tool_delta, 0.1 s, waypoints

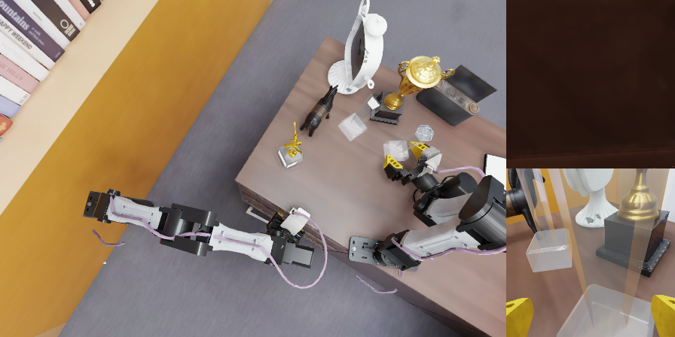R 441 901 252, -48 16 86, 88 5 47, 80. L 115 1036 50, 29 83 49, 81 6 -58, 55. Camera 958, 0 98 22, 100 0 0

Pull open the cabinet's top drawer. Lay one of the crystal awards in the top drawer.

R503512509494500496499 L503498503502501501499
